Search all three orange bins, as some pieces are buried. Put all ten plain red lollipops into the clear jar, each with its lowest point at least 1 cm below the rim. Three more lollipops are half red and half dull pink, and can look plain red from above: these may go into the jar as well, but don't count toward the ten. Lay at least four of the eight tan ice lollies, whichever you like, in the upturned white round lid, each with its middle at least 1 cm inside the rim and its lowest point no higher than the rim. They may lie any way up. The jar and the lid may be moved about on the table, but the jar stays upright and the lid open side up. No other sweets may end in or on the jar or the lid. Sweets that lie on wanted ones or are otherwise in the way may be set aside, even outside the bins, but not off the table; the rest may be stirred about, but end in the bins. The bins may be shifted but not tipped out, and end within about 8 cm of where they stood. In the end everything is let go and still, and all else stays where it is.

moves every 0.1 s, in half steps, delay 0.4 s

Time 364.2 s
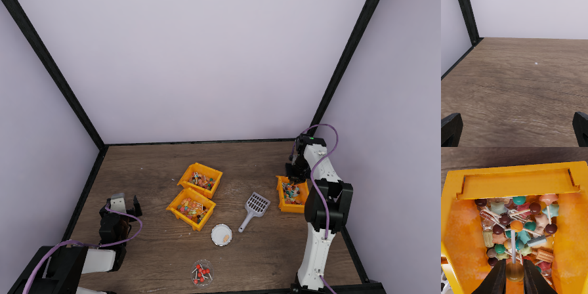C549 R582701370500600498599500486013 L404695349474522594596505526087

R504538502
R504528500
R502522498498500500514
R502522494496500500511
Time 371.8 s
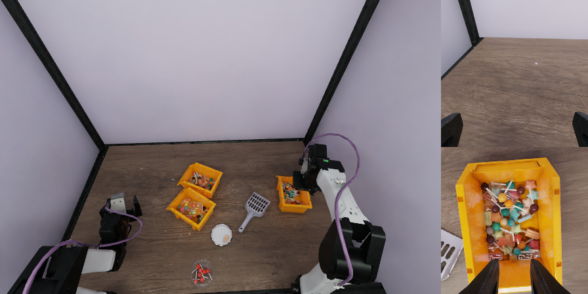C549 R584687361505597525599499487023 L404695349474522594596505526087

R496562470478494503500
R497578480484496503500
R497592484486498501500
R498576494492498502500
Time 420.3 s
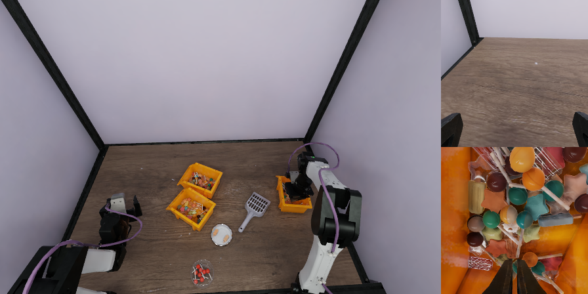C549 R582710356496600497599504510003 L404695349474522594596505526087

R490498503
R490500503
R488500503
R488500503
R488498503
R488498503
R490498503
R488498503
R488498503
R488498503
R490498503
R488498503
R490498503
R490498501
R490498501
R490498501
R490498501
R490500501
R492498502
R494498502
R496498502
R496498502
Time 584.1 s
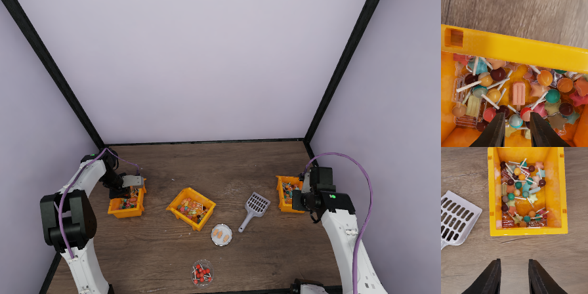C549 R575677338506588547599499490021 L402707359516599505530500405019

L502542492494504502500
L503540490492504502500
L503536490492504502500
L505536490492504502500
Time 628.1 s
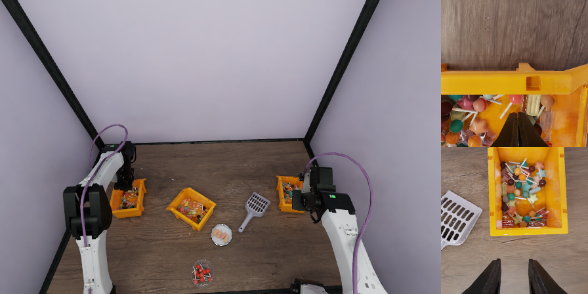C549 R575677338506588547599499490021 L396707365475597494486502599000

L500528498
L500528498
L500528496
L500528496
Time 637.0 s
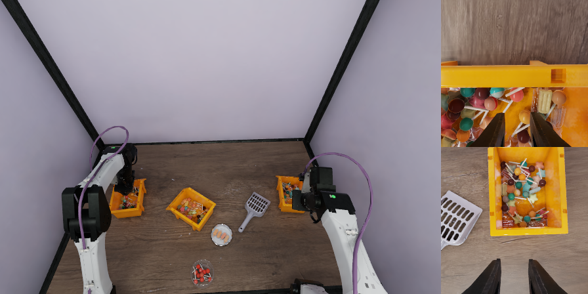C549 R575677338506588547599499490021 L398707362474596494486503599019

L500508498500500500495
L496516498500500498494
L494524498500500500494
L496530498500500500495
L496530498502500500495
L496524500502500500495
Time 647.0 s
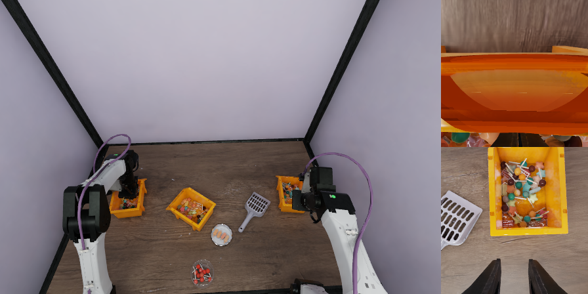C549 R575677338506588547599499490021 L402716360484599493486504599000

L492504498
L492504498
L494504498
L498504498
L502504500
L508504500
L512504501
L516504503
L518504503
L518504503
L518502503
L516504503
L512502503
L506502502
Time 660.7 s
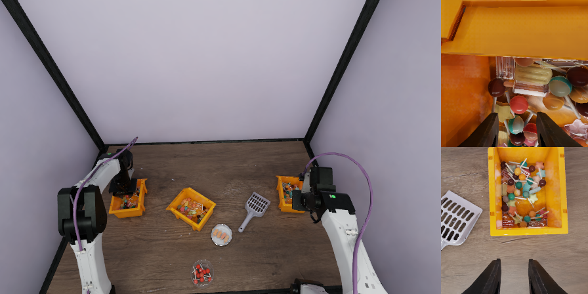C549 R575677338506588547599499490021 L397713360483599496598517514029

L498530492492500500500
L498532494492500500500
L498536494492500500500
L498540494492500500500
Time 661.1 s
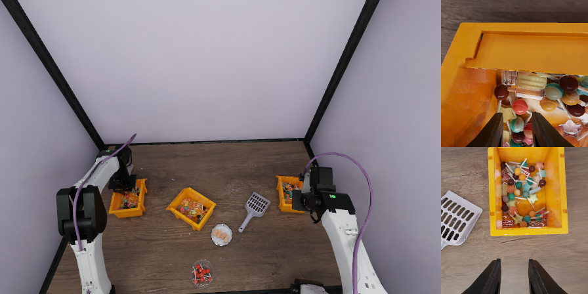C549 R575677338506588547599499490021 L397710363483599500598517514020

L498544494492500500500
L498546494492500500500
L498552494490500499500
L499556490488500497500
L501556490488500497500
L499554490488500499500
L499550490490500499500
L498546492490500499500
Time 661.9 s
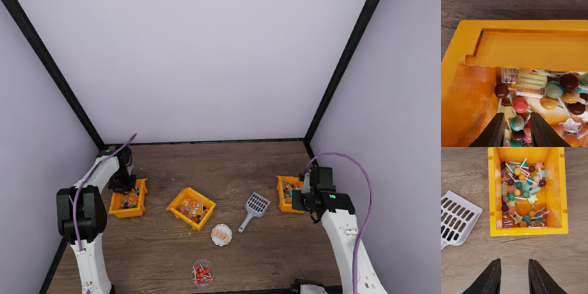C549 R575677338506588547599499490021 L397710363483599499598517514020

L498546492490500499500
L499546490490500499500
L498546492492500500500
L498546492492500500500
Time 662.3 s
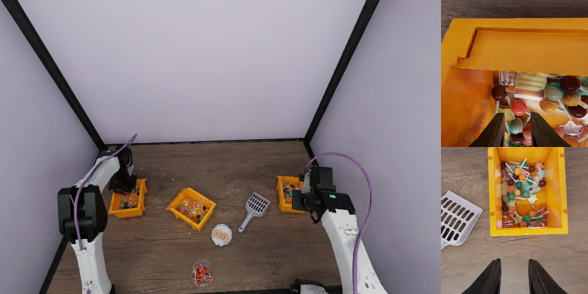C549 R575677338506588547599499490021 L397711363484599498598516514020

L498546492492500500500
L499546490490500499500
L499546488490500499500
L499546488490500499500
L499546490490500499500
L499546488490500499500
L499546488490500499500
L499546488490500499500
L499546488490500499500
L499546488490500499500
L499544488490500499500
L498532492492500500500
L498514498
L498506500
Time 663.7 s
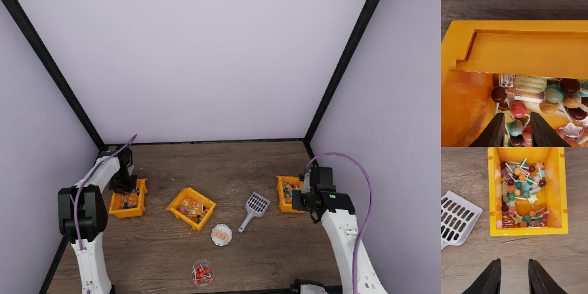C549 R575677338506588547599499490021 L397713363484599498598516514020

L498506500
L498506500
L498506500498500500495
L498506500498500500495
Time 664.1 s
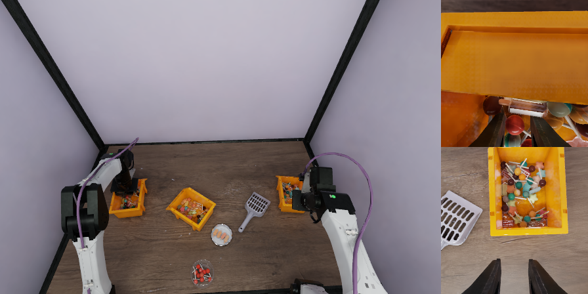C549 R575677338506588547599499490021 L397716362484599496598517513020

L498506500500500500494
L500506500500500500494
L500506500500500500495
L502506498498500500495
L502506496498500498495
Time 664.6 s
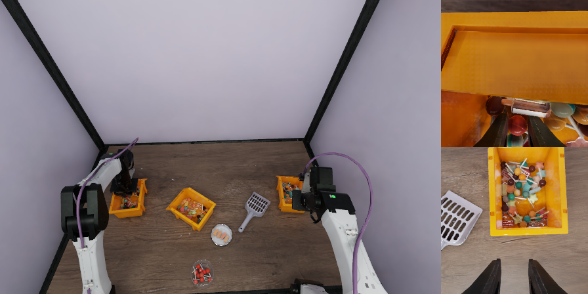C549 R575677338506588547599499490021 L396716362483598495598517513015

L502506496498500498495
L502506498498500498507
L502506498
L502506498
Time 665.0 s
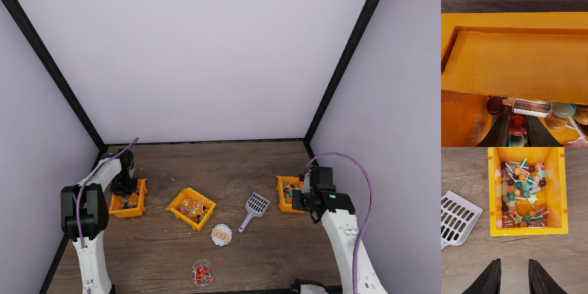C549 R575677338506588547599499490021 L396716362483598495598517513013

L502506498
L502506498
L502506500
L502506498
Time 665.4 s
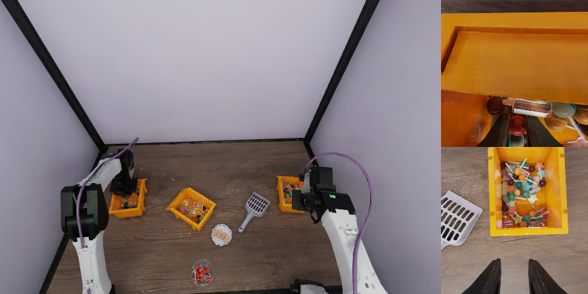C549 R575677338506588547599499490021 L396716362483598495598517513013

L502506498
L500498500
L500488500
L500464500502500500500
L500442500
L504406502504500502500
L508374506506500502500
L514358503508500502500
L518354495508500502500
L523380481
L523398475
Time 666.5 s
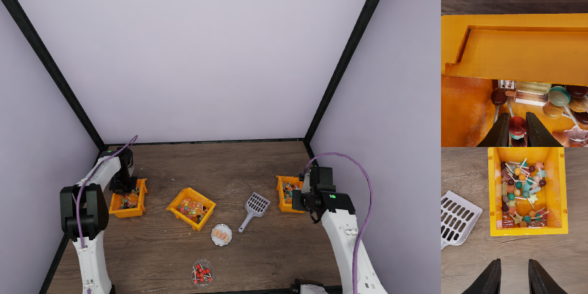C549 R575677338506588547599499490021 L396710363483599496598517513013

L540428458500508500500
L559444443500516498500
L593452415500530494500
L620450398505544490500
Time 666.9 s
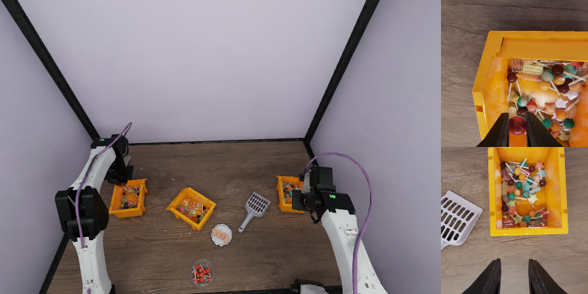C549 R575677338506588547599499490021 L397696365483599499598517513013

L640450394509556484500
L650454394511564483500
L650464394511570481500
L648474390509572480500
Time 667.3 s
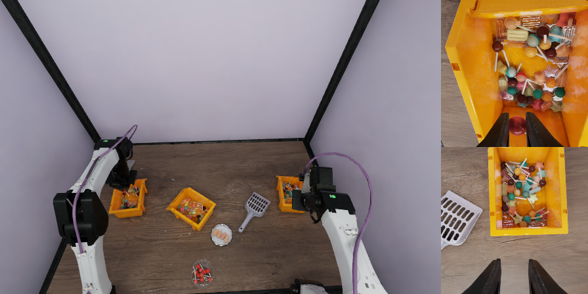C549 R575677338506588547599499490021 L407694353484598492599516502013

L648480386507578480500
L649480384507580480500
L649480384507586478500
L647482382507588478500
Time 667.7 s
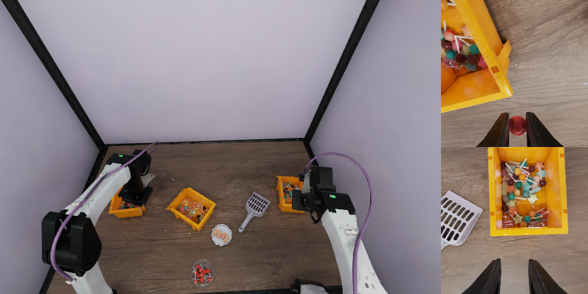C549 R575677338506588547599499490021 L429691334490599497595509469013

L641484382507582480500
L637488383507576480500
L628492389505554484500
L622498393505536486500
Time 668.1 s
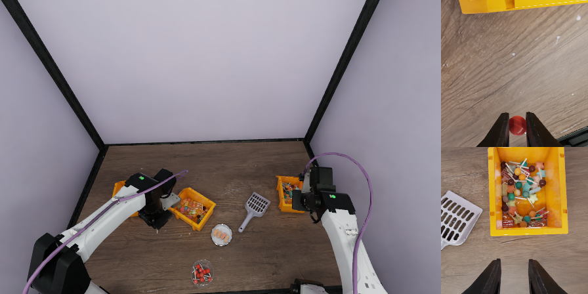C549 R575677338506588547599499490021 L451690316496600500573503431013

L609500404503514488500
L603504414503500490500
L579504438500490492500
L566496458502486492500
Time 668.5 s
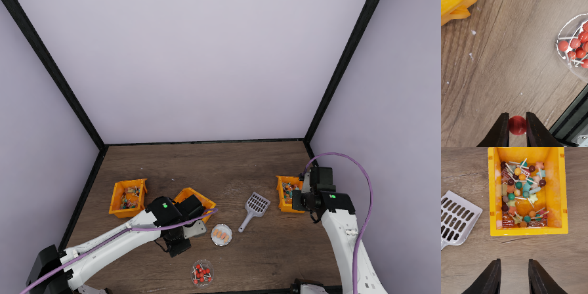C549 R575677338506588547599499490021 L471691298501600501542501409013

L545484480503486490500
L531480492505488490500
L520480497505492490500
L516482497502494492500
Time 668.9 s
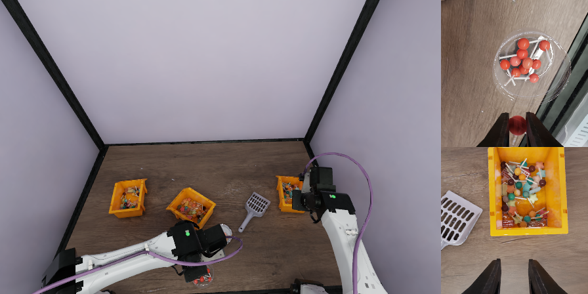C549 R575677338506588547599499490021 L483694285500600501537500407013

L516482497502496492500
L514482497502498492500
L514482497502498492500
L514482497502498492500
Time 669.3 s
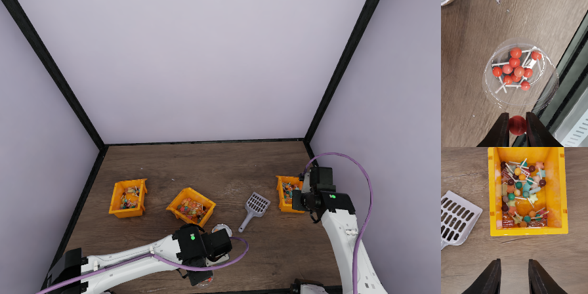C549 R575677338506588547599499490021 L485694285501600501541500409013

L514482497502498492500
L514482497502498492500
L514482497502498492500
L514482497502498492500
L512482499502498494500
L508486498
L502490500
L500494498
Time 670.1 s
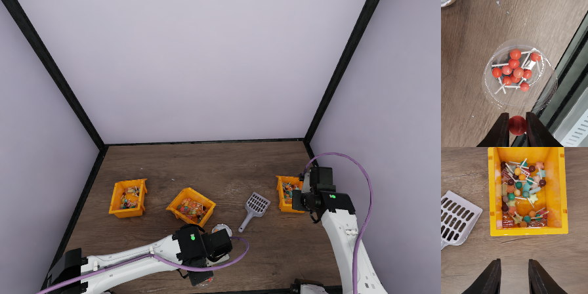C549 R575677338506588547599499490021 L486694285502600502542500409013

L498494498
L498494498
L498494498
L498494498
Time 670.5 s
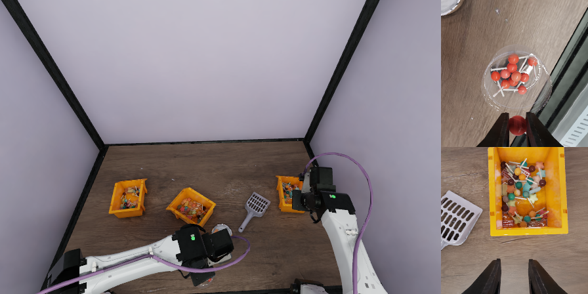C549 R575677338506588547599499490021 L487692285504600502543500410013

L498494498
L498494498
L500494500
L500496500
L500496502
L500496500
L500496500
L500502504
L498510506
L498532508
L496554508
L492578506
L492588506
L498578506
L502566508
L502548506
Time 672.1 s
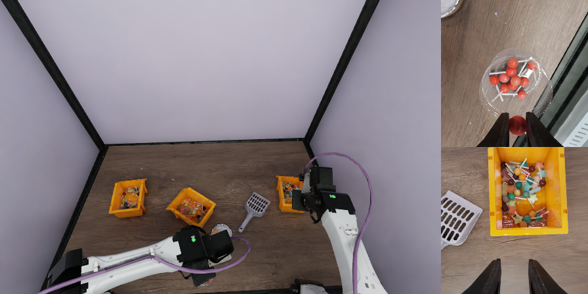C549 R575677338506588547599499490021 L487697285504600502543500410013

L496536506
L492528504500502502514
L488526501498502504512
L486526501498502506509
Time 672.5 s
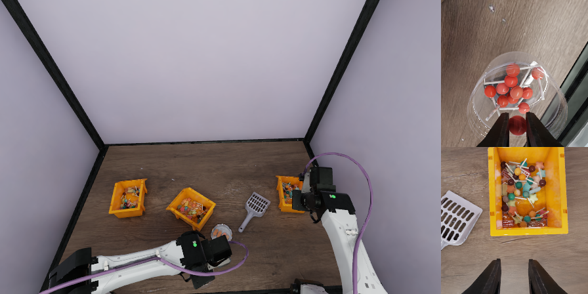C549 R575677338506588547599499490021 L487704285506600503543500410013

L486522499498502506500
L484522499498502506500
L484522499498502506500
L484522499498502506500
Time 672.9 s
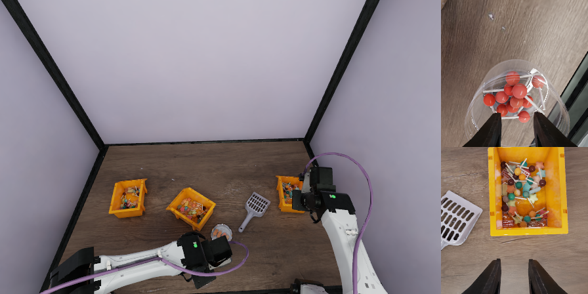C549 R575677338506588547599499490021 L488705286507600504543500410025

L484522499498502506500
L484522499498502506500
L486520499498502506500
L492512502
L496508504
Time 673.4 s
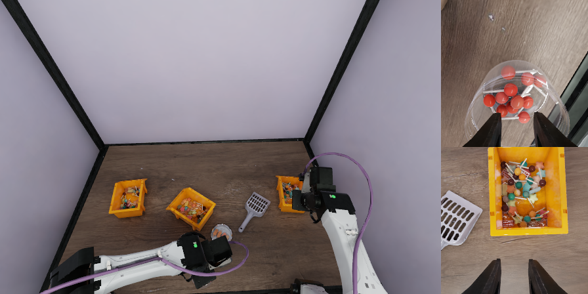C549 R575677338506588547599499490021 L488705285507600504543500410025

L498506504
L496506504
L496506504
L496506504
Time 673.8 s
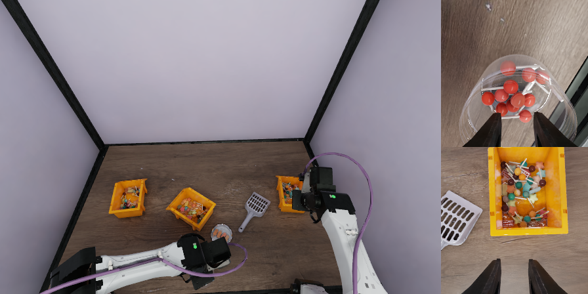C549 R575677338506588547599499490021 L487707285506600503542500409025

L496506502
L498506502
L498506502
L498506502
L498504502
L498504502
L498504502
L498504502
L498504502
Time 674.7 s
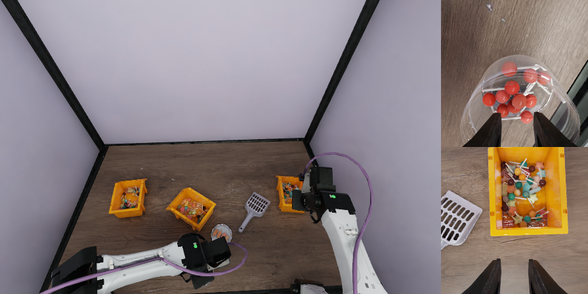C549 R575677338506588547599499490021 L487708286505600503542500409025

L498504500
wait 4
L498486500
L498472500
L498436500
L502402502
L500384506
L488386507502502496500
L445416521500508494527
L414440537502512492527
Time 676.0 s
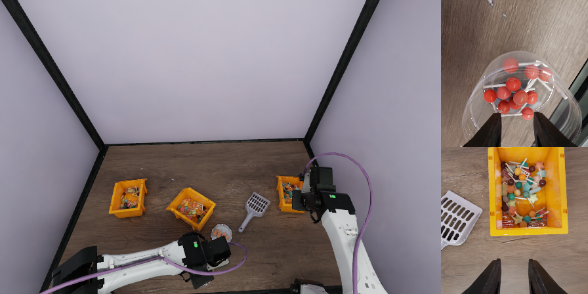C549 R575677338506588547599499490021 L487704286504600502542500409025

L376458561503516484518
L354476572505522482500
L346484578505524478500
L353486580505526474500
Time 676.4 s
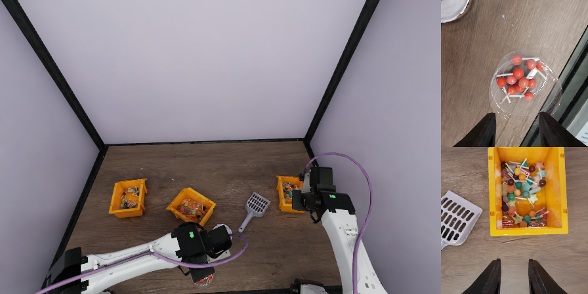C549 R575677338506588547599499490021 L484692290508600503541500409051

L361488581506526472500
L367490581506528470500
L369492579508530468500
L371494579508534468500
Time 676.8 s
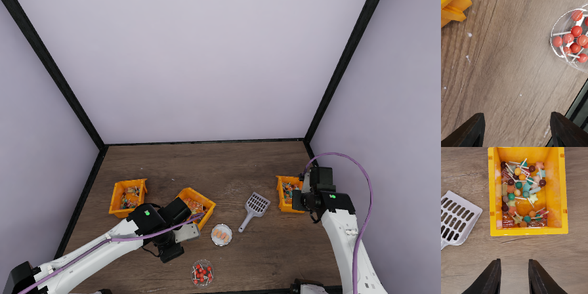C549 R575677338506588547599499490021 L457690304515599504543497410052

L375490585512540469500
L379480594518544469500
L387476586522548471500
L398476577524548471500
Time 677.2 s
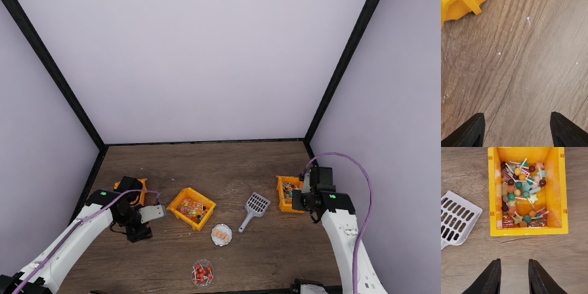C549 R575677338506588547599499490021 L432692318527596504543492410052

L431478550519544477500
L460478532515536479500
L497486510509526484500
L516492501507518486500
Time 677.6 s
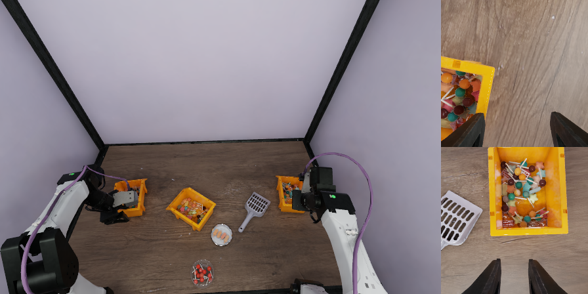C549 R575677338506588547599499490021 L408693334538592507530494405052

L526512495503510490500
L530530496501506490500
L532546498500504492500
L532548504502502492500
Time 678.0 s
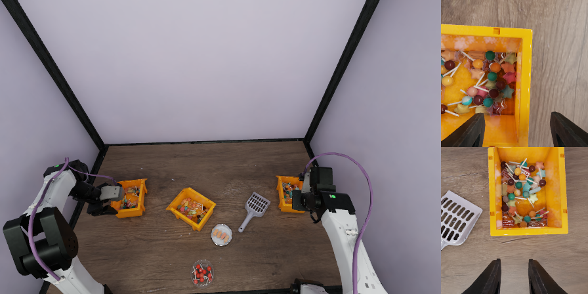C549 R575677338506588547599499490021 L401694339543590507517499401052

L528538510504502494500
L525528511502500494500
L521512511502500494500
L520502509500498492500
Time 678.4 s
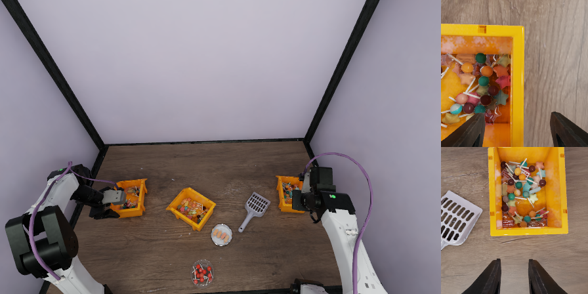C549 R575677338506588547599499490021 L403700337545589505515498401052

L520498503500498492500
L520496501498498492500
L520496499498498492500
L520494499496498492500
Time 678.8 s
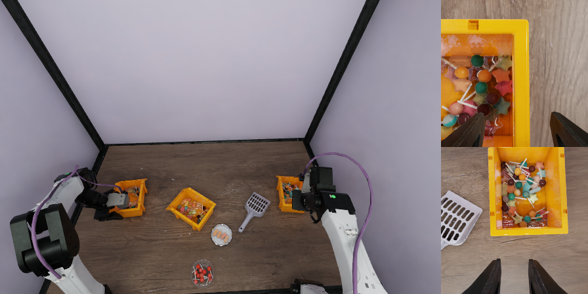C549 R575677338506588547599499490021 L404704338544589506514500401052

L520494499496498492500
L520494497496498492500
L520492497496498492500
L520492497496498492500
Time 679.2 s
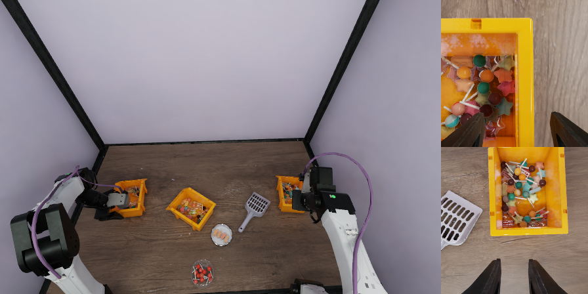C549 R575677338506588547599499490021 L404704338544589507514501401052

L520492497496498492500
L520492497496498492500
L520492497496498492500
L518494497496498492500
L516494497496498494500
L510496497
L506496496
L504498496
L502498496
L502498496
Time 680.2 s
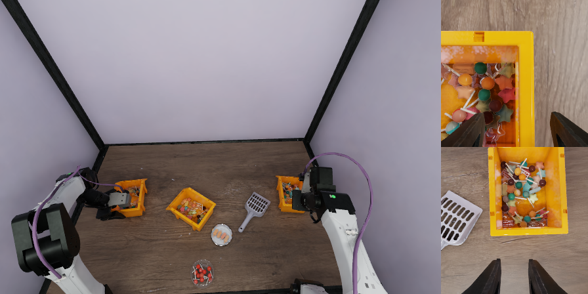C549 R575677338506588547599499490021 L406704339547588507514500401052

L502498496
L502498496
L502498496
L502498496
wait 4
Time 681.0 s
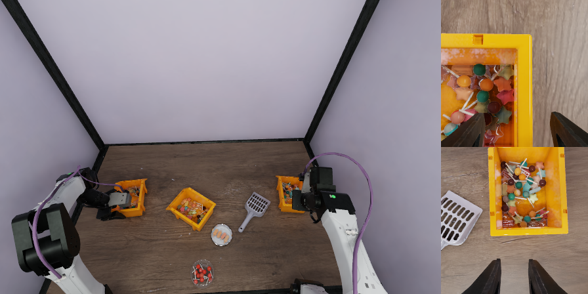C549 R575677338506588547599499490021 L406704338547588506515499401052

L500498502500500500493
L500498502500500500493
L500498502502500500486
L500500502502500500486
L500500502502500500486
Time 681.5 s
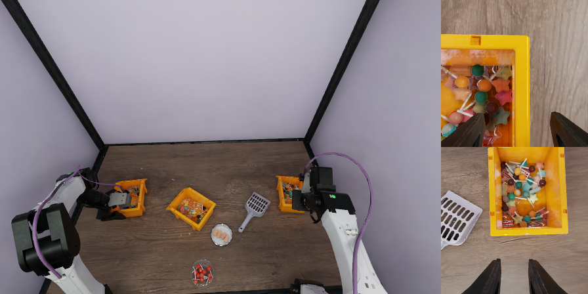C549 R575677338506588547599499490021 L406704338547588506515498401050

L500500502502500500486
L498500502502500502486
L498500502502500502486
L498500502502500502488
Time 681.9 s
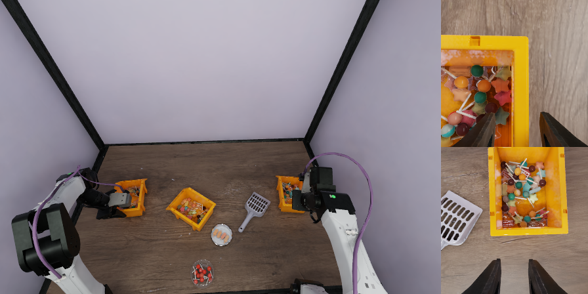C549 R575677338506588547599499490021 L406704338548588506515498401031

L498500502502500502490
L498500502502500502492
L498500502502500502495
L498500500500500502495
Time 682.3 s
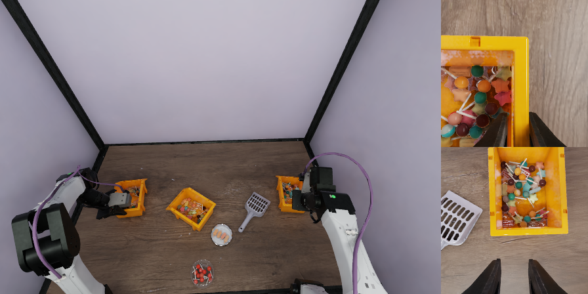C549 R575677338506588547599499490021 L406703338548588506515498401011

L498498500
L500494500
L508492508500496502490
L517488517500492502490
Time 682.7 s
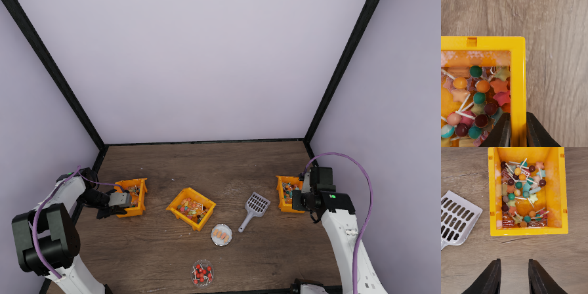C549 R575677338506588547599499490021 L407703338548588506515499401011

L534486532500482502490
L550482545500474502490
L565484560500464502490
L574484572500456502490
L576486584500450502490
L575488590502446502490
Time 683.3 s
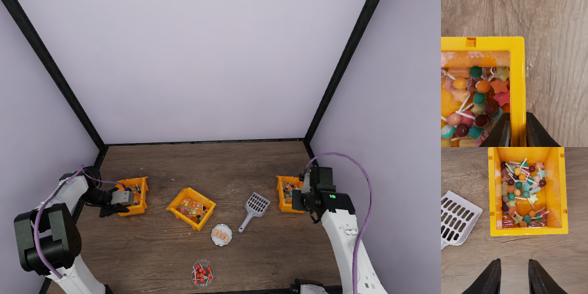C549 R575677338506588547599499490021 L411703342547588508519499402010

L571488596502442502490
L566490604502442504490
L564492612504440504490
L560496615504440504490
